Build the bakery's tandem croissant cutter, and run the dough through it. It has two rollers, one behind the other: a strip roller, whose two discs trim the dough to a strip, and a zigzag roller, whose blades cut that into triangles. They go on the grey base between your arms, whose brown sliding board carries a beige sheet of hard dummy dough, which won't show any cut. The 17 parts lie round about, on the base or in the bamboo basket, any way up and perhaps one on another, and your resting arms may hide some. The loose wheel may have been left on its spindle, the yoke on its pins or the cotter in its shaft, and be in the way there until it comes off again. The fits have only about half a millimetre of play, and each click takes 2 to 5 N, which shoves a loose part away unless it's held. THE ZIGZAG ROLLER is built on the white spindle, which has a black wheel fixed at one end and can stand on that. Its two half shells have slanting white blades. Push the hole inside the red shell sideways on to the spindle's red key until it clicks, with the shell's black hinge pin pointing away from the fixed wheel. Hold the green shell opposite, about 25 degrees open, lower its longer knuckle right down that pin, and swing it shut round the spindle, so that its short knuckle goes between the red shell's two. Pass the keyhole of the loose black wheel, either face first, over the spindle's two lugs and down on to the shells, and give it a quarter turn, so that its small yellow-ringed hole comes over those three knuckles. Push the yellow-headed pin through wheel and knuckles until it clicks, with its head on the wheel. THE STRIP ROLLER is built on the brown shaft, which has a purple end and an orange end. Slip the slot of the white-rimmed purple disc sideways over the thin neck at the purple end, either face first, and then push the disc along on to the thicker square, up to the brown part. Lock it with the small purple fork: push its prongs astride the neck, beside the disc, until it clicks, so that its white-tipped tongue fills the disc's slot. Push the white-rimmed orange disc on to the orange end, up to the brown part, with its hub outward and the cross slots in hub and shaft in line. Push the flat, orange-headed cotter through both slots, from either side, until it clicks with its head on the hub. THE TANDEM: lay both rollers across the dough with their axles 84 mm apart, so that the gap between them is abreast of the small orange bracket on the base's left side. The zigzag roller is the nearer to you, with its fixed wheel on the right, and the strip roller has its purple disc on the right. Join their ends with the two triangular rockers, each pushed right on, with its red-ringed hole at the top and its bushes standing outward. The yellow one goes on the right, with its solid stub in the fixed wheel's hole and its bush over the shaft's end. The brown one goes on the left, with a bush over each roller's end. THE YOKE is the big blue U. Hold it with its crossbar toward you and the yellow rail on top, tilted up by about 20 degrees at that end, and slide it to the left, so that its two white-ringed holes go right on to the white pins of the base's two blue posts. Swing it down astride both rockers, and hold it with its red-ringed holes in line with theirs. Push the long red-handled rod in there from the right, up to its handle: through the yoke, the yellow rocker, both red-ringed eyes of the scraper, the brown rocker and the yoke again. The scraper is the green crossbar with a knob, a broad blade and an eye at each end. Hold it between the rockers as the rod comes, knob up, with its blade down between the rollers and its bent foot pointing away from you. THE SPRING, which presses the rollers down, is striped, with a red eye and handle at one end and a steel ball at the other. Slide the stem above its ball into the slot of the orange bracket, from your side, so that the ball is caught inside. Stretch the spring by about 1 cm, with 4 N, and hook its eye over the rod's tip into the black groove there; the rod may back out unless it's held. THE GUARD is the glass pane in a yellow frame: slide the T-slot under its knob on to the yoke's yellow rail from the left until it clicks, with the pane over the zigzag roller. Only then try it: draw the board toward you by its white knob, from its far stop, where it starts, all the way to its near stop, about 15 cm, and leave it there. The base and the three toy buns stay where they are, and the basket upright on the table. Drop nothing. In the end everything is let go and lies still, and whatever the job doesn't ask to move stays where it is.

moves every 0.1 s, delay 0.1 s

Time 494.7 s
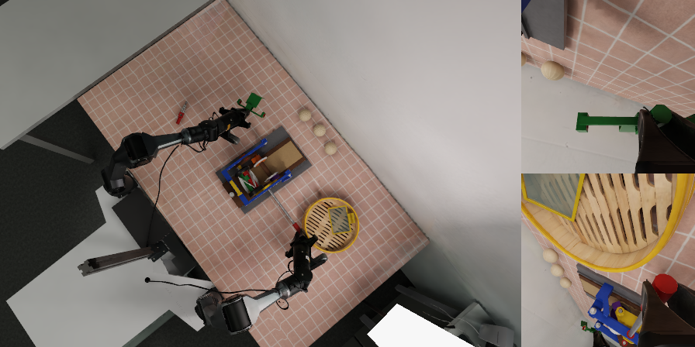C582 R542831243507575566430551450018 L489828363555565553419526553014

L492488494485483487490
L494489492485483487490
L496488490485484487490
L498489487485485487490
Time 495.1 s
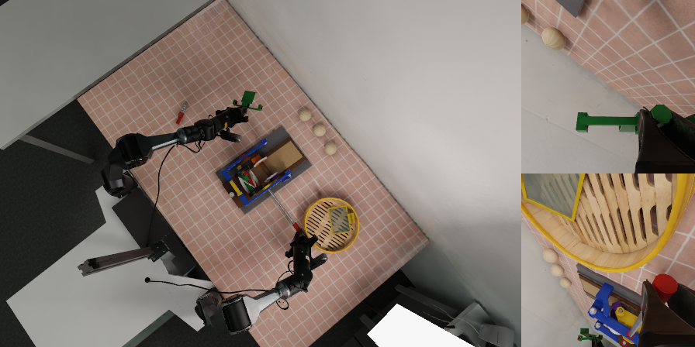C582 R542831243507575566430551450018 L486822363554564555416544532015

L500489485485485486490
L502489483485485486490
L503488482485486486490
L504488481485486486490
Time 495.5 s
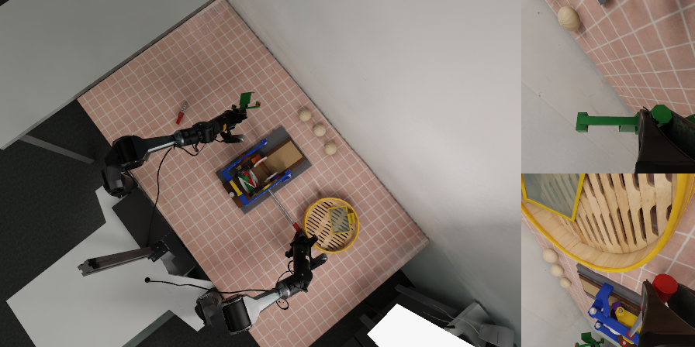C582 R542831243507575566430551450018 L486818360554564555420559509015

L505487481484486485490
L507486480484486484490
L508486479484486484490
L509487477484486485490
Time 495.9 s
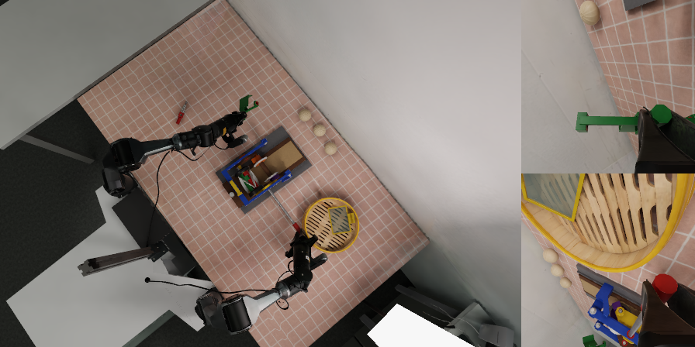C582 R542831243507575566430551450018 L487813354555564553431571486015

L509488476484487485490
L509488475484487485490
L509489474484487485490
L510489473483487485490
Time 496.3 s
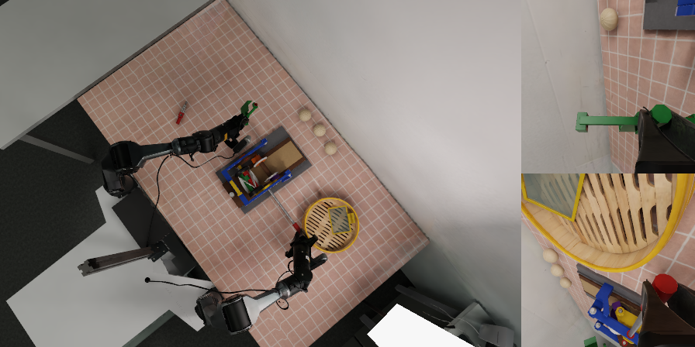C582 R542831243507575566430551450018 L489809348557564552446577465015

L510489472483487485490
L511490471483487485490
L511491471482487485490
L510491470482487485490
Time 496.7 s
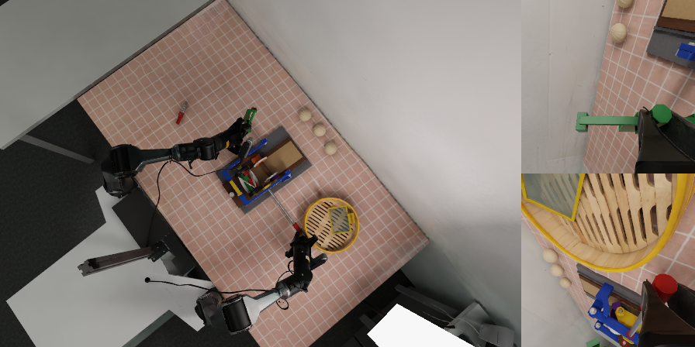C582 R542831243507575566430551450018 L492806339559564550465576444015

L510491470483487485490
L510492469482487486490
L510492469483487486490
L510492469483487487490
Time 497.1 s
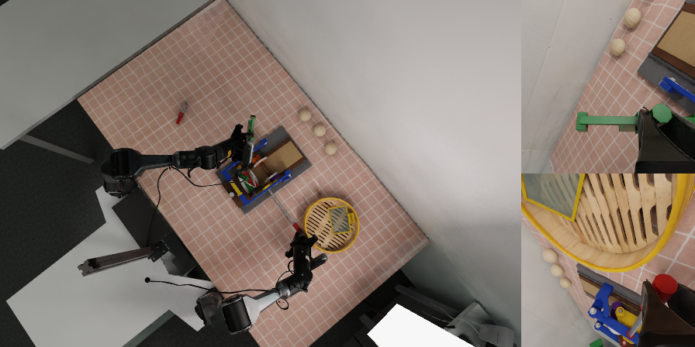C582 R542831243507575566430551450018 L495803330561563547487567427015

L509495468482487487490
L509496469483487487490
L509499469483487488490
L508500470483487489490
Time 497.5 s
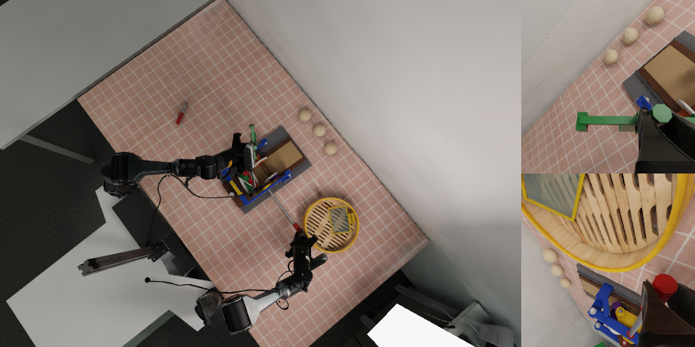C582 R542831243507575566430551450018 L497800320563563545508552415015

L508502470483487489490
L507504471483486489490
L506504472483486490490
L505505474484486490490
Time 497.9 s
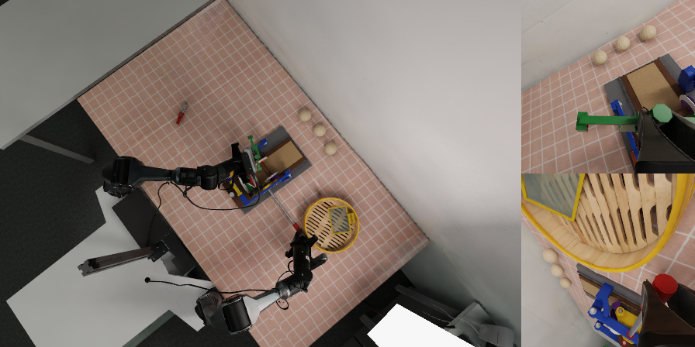C582 R542831243507575566430551450018 L499798311564563543528533410015

L504505475484485490490
L503507479485484491490
L502509482485484492490
L501515487488486494490
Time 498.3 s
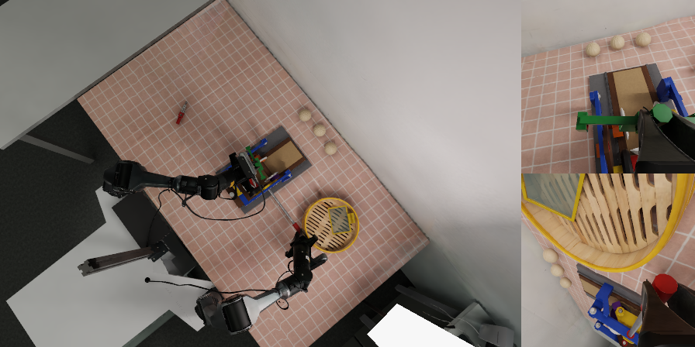C582 R542831243507575566430551450018 L499799303564564543547512413015

L501522491491489495490
L502527494495493497490
L502532496498497499490
L503527495
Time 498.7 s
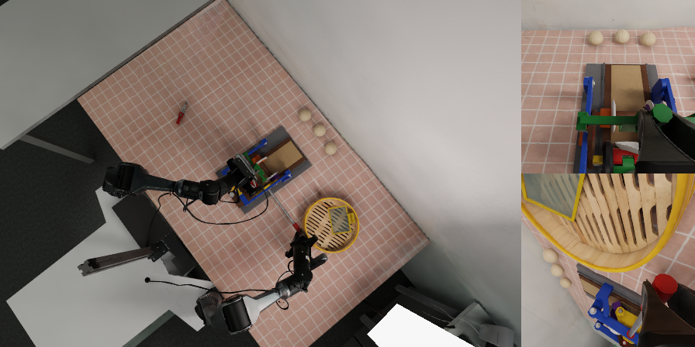C582 R542831243507575566430551450018 L499802301562564545559501419015

L504525494
L504524494
L504524494
L504521494
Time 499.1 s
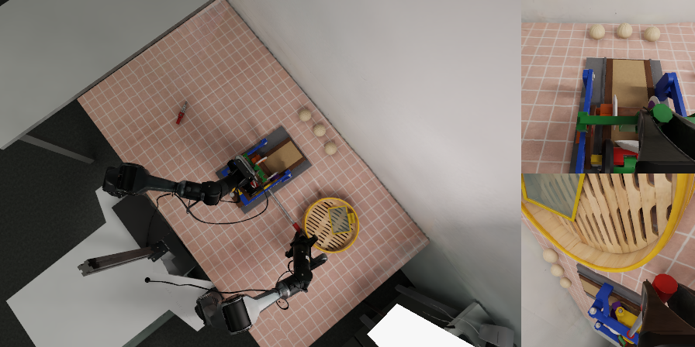C582 R542831243507575566430551450018 L498808301561564546560500420015

L503519494
L503518494
L503518495
L503519494
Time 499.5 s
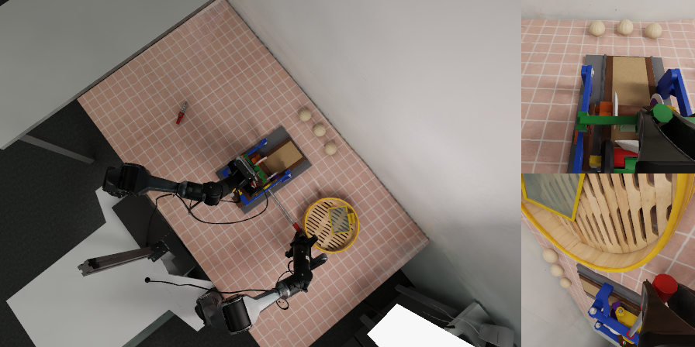C582 R542831243507575566430551450018 L499811301561564546560500420015

L503519494
L503518495
L502515495
L502513495
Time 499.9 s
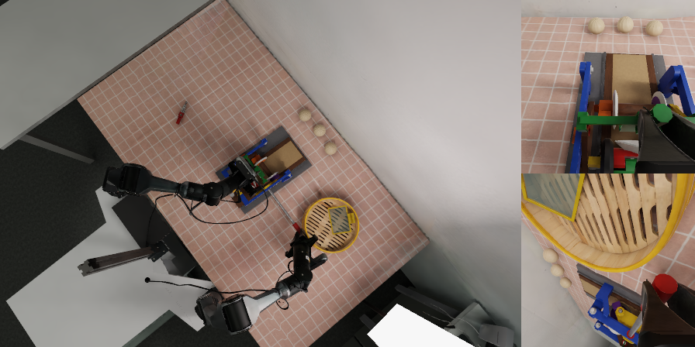C582 R542831243507575566430551450018 L499814301561564546560500420015

L502511495
L502511495
L502511495
L502511495
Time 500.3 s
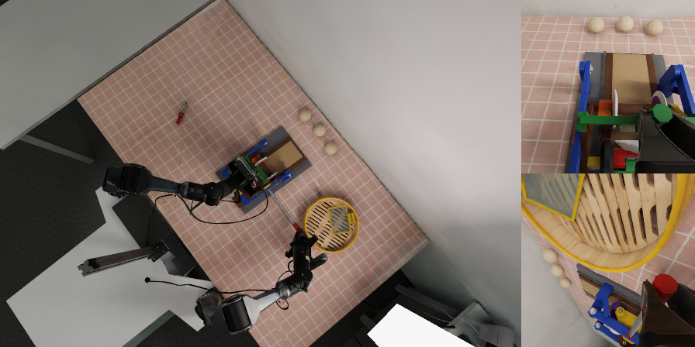C582 R542831243507575566430551450018 L499814301562564546560500420015

L501509495
L501505496
L500502498
hold
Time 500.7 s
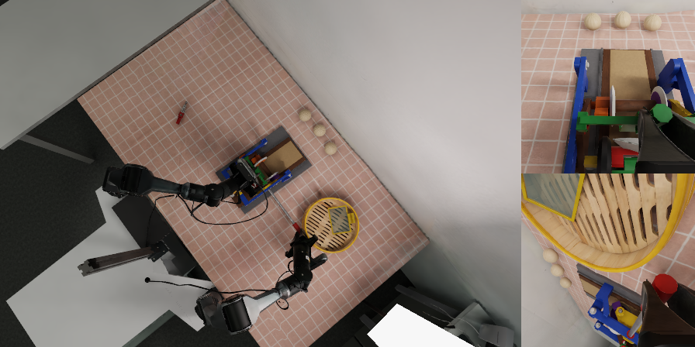C582 R542831243507575566430551450018 L499817300562564545558501419015

hold
hold
hold
R501500499
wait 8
L501501500502500502490
L501503499504500503490
L501505499504500503490
L501506500503500502490
L502503501
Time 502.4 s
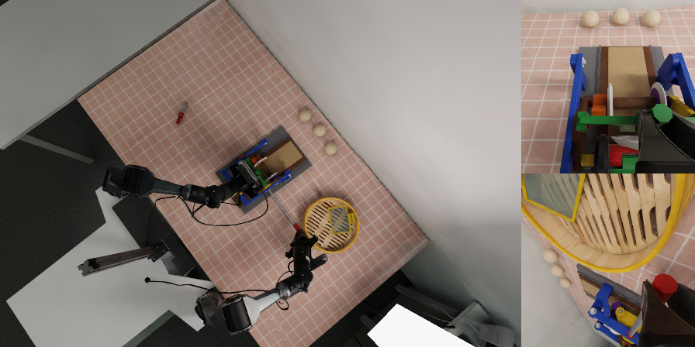C582 R542831243508575566430551450018 L499819299561565545557503418015

L502500500
L502500500500499500490
L502499500
L502500500498499498490
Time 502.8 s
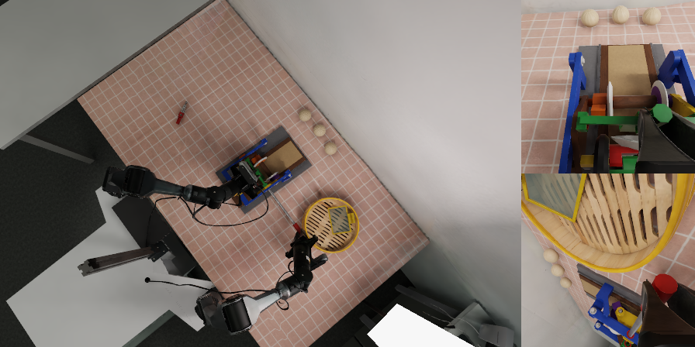C582 R543831243508575566430551450018 L500820299561565546557505418015

L502501501497499497490
L500502502497499497490
L500502503
L500500503
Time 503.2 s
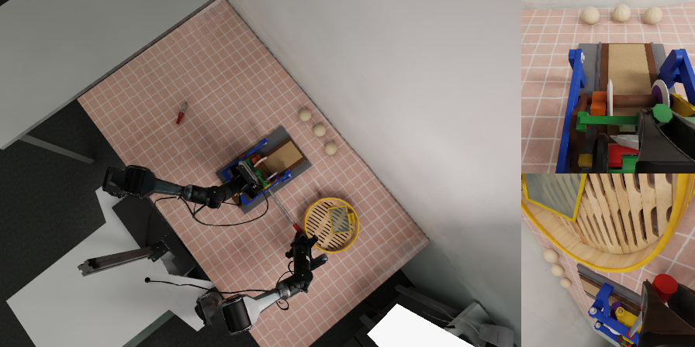C582 R543831243508575566430551450018 L500821299561565545558502419015

L500500503
L500502503
L500503502
L501504502
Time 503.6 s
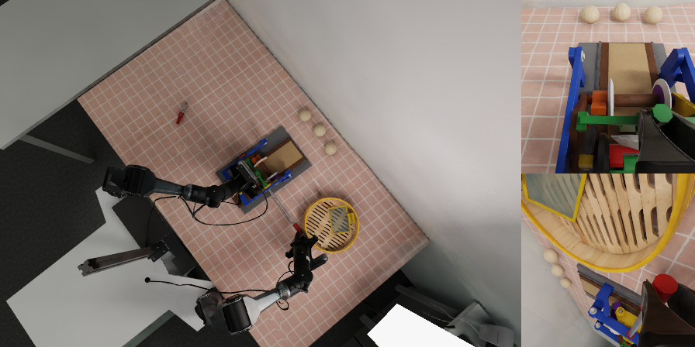C582 R543831243508575566430551450018 L499822299562565545558501419015

L501505501
L501506501
L501507501
L502506501
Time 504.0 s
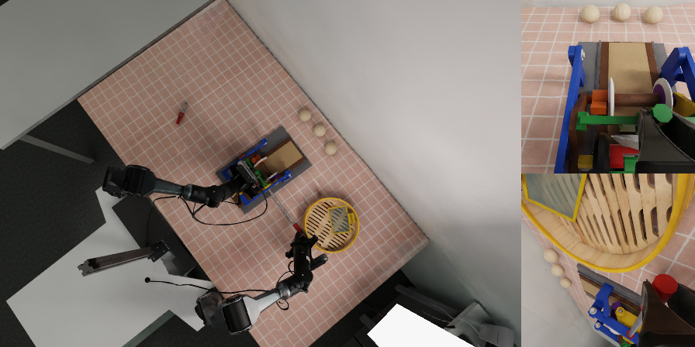C582 R543831243508575566430551450018 L499823299562564545558501419015

L501505501
L501504501
L501503501
L501503501
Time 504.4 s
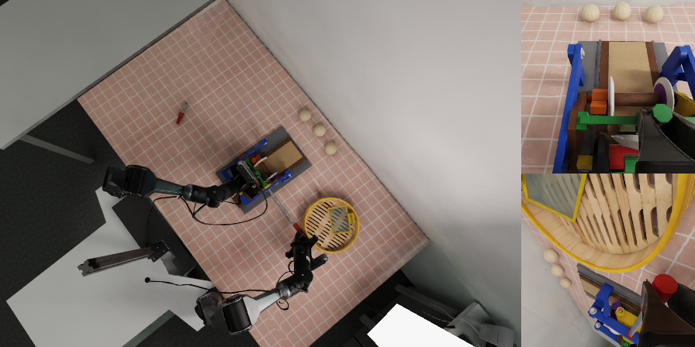C582 R543831243508575566430551450018 L499823299562564545558501419015

L501503500
L501502500
hold
hold
hold
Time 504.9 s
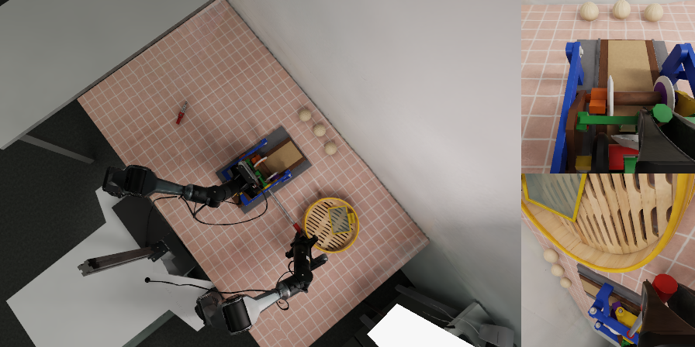C582 R543831243508575566430551450018 L500824299562564545558501418015

hold
L500499501
L501499501
hold
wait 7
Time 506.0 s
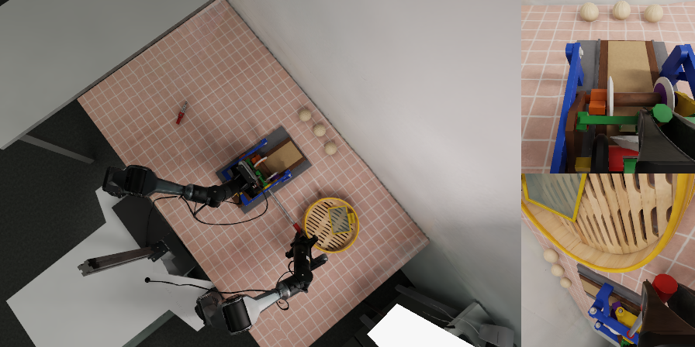C582 R543831243508575566430551450018 L500824299562564545558500419015

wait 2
R499500501
R498500502
R497500503
R496500504
R496500504
R496500504
R496500504
R496500504
R496500503
R496499503
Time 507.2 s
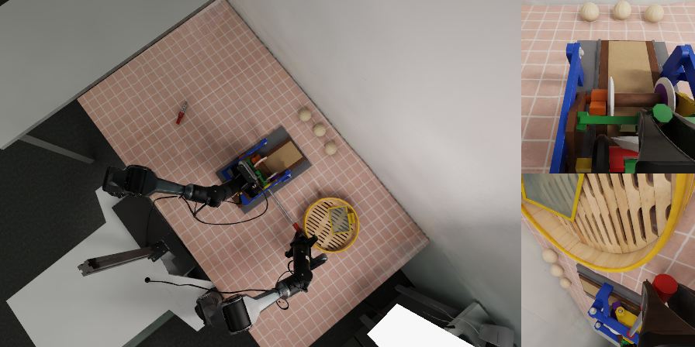C582 R542832243507575566429550450018 L500824300562564545558501419015

R496499503
R496499503
R497499503
R498500503
R499500502
hold
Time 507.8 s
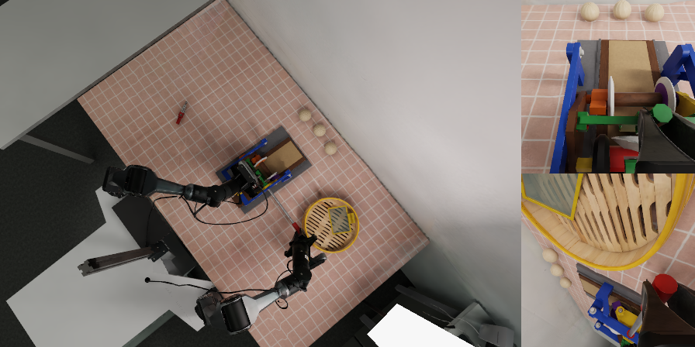C582 R542831244508575565429550450018 L500824300562564545558501419015

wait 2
R499500501
R499500502499500501490
R497500504
R496500506
R496499507
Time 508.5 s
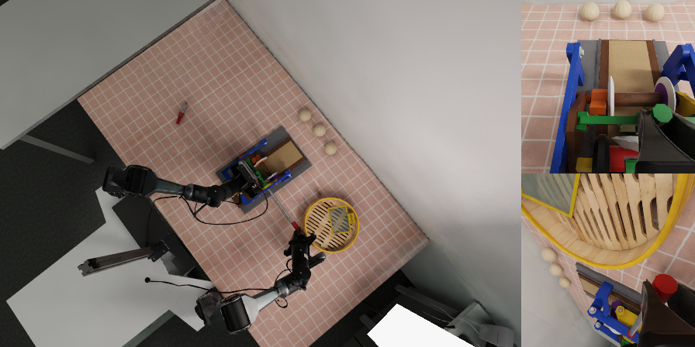C582 R541832245507575565429550450018 L500824300562564545558501419015

R495499508
R492499512
R488500516
R486500518
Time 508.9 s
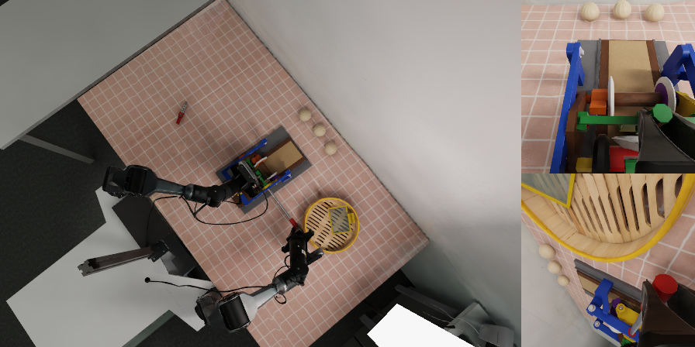C582 R538831248507576565429550450018 L500824300562564545558501419015

R486500519
R486500519
R486500519
R486500519
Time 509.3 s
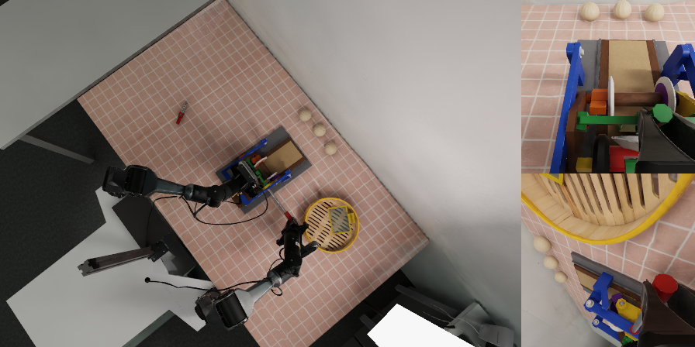C582 R534832255507576565429549450018 L500824300562564545558501419015

R486499518
R490499513
R492499511
R493499509
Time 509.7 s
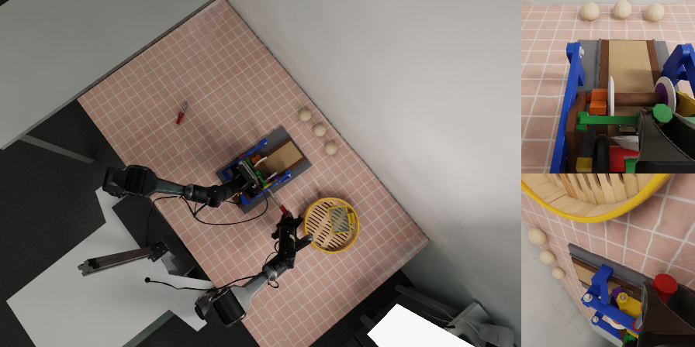C582 R529832260507576565429549450018 L500824300562564545558501419015

R494499508
R495499507
R496500506
R495499506
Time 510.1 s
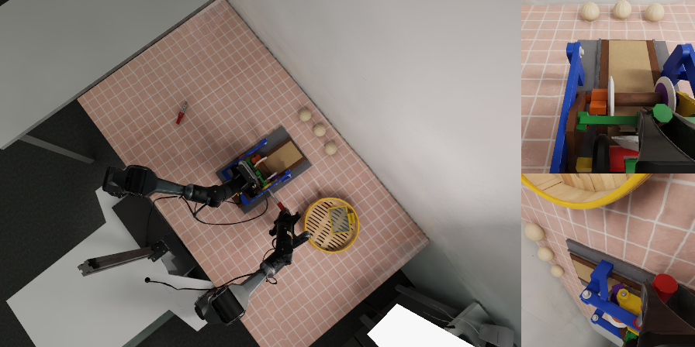C582 R527832263507576565429549450018 L500824300562564545558501419015

R495499506
R496499506
R497500504
R499499502
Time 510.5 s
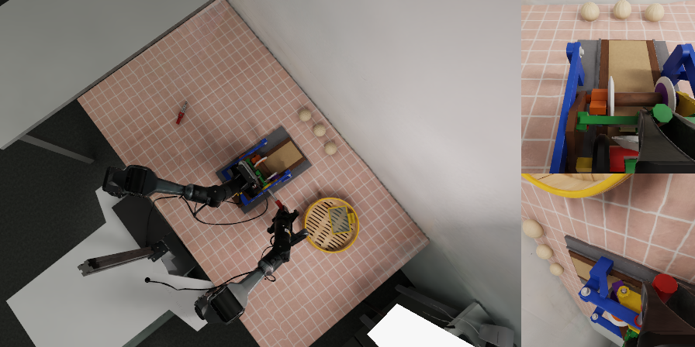C582 R525831265507576565428549450018 L500824300562564545558501419015

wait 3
R500500500500500500490
R499500501500500501490
R498500503
R497500504
R497500505
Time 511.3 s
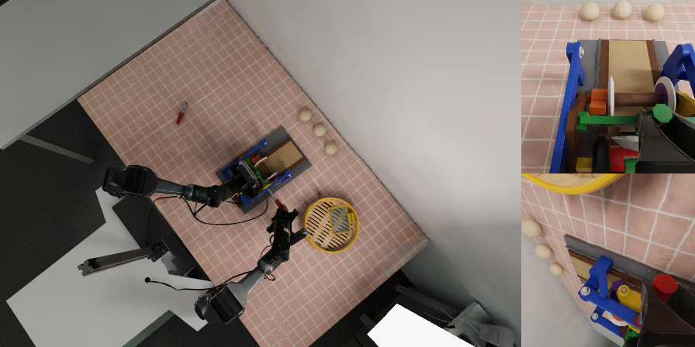C582 R525832266507576565428549451018 L500824300562564545558501419015

R497499505
R498499506
R497499506
R498500505
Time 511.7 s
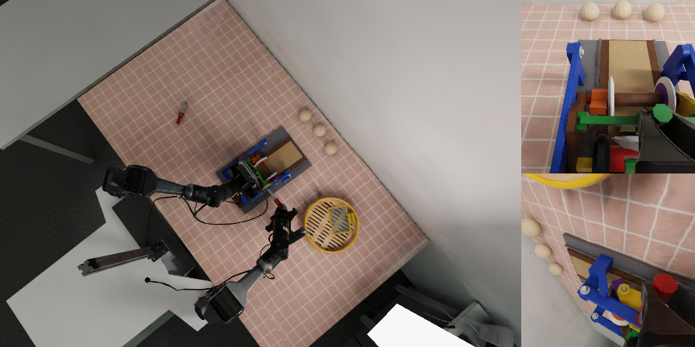C582 R524832267507576565427548451018 L500824300562564545558501419015

R498500505
R497500505
R498500505
R498500505
R497500505
R498500504
R498500504
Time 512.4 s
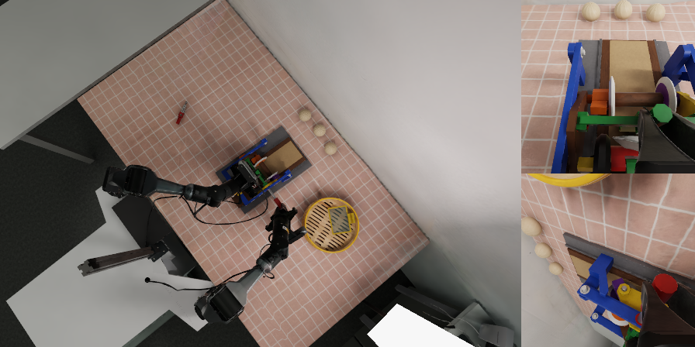C582 R524831267507576565428549451018 L500824300562564545559501419015

R498500503
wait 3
R501500499 L499500499
R502500498500500500490 L498501499
R501500499 L498501499
R501500500 L499501499
R501501500 L499501499
R500501501 L498501499
R499501502 L499501499
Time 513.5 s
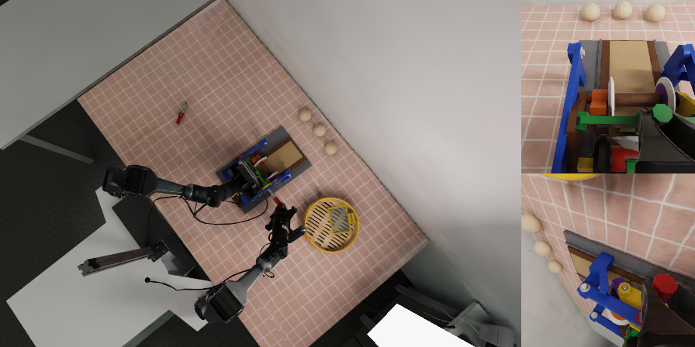C582 R524831268507576565429549450018 L500824300562564545558501419015

R498500503
R497501504
R496501505
R495501506
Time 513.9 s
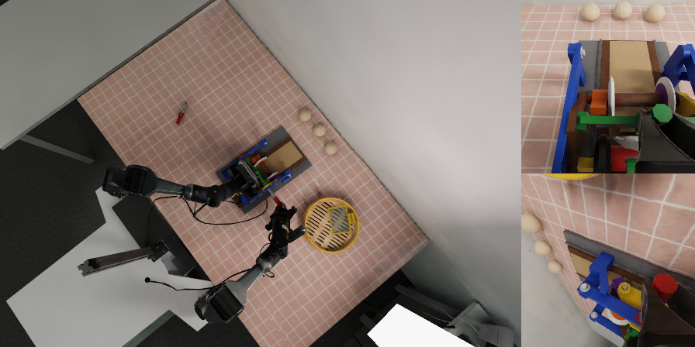C582 R524831268507576565429549450018 L500824300562564545558501419015

R494501507
R494501507
R495501506
R498501502
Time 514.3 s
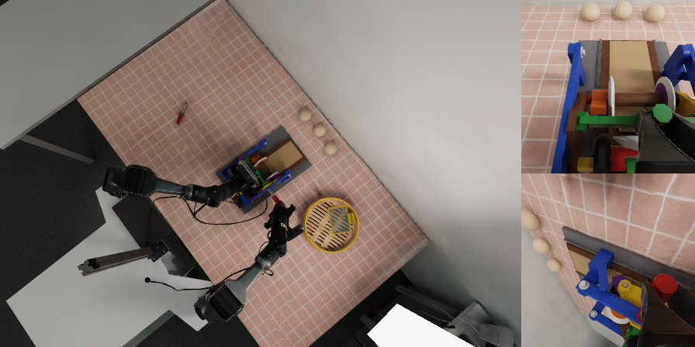C582 R522831270507576565429549450018 L499824300562564545558501419015

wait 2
R500500499 L501500500
R500500497 L502500501
R499500498
R499501498500502500490
R499501498
R498501498
R499501498
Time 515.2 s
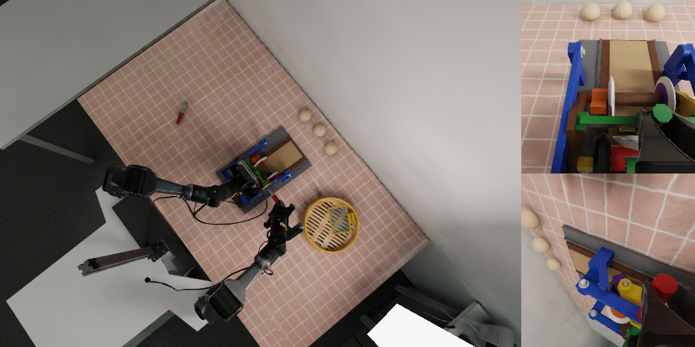C582 R522831270507576565429550449018 L499824300562564545558501419015

R499501497
R500501497
R500501496
R500501496
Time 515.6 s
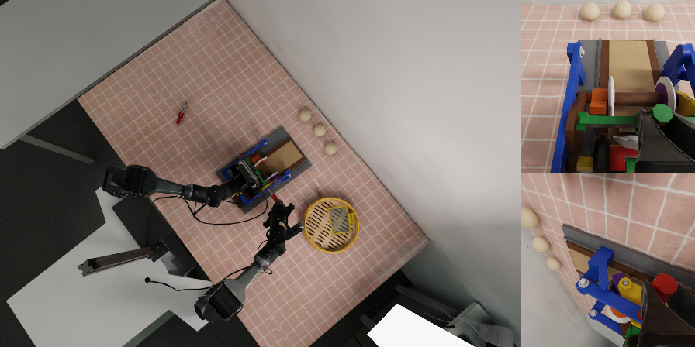C582 R522831271507576565429550450018 L500824300562564545558501419015

R501501497
R501501497
R501501497
R501500498
R501501498
R501501498
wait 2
R500500499 L500501501
R500499499499500500490 L499502501
R500499500 L499502501
R500498501 L499502501
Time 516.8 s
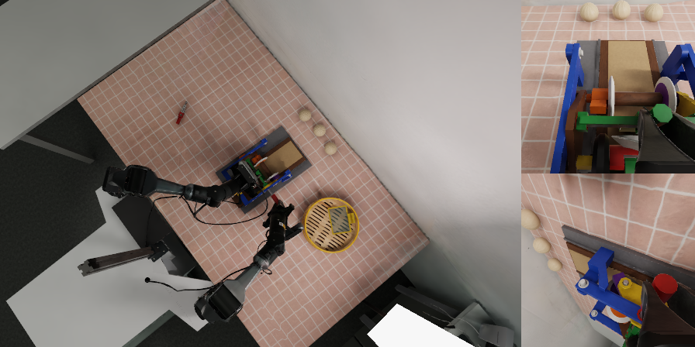C582 R522831270508576565428549451018 L500824300562564545558501418015

R500498502 L499502501
R500498503 L499501502
R499498504 L499502502
R498498505 L499501502
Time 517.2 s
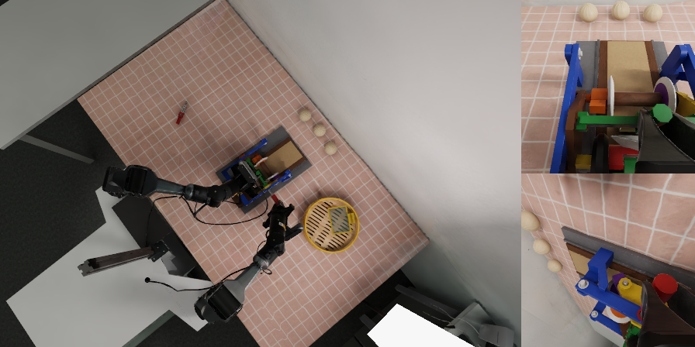C582 R522831270508576564428549451018 L500824299563564545557501418015

R497499506 L499501501
R496499507 L499501501
R496499506
R496499506
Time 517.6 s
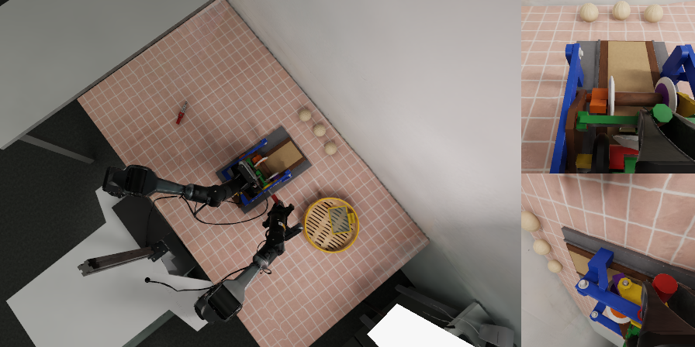C582 R521831270508576564428549451018 L500824300562564545558501418015

R496499506
R496499506
R496499506
R497499505
R497499505
